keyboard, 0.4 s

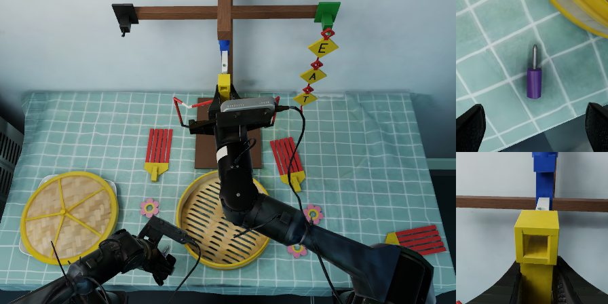R -13 534 367, -11 7 99, 99 0 11, 18. L -196 875 112, 3 100 7, 89 1 -46, 74. Camera 949, -1 91 41, 100 1 0

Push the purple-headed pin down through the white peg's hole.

R> a1 f1 w5 k1 q1 x14
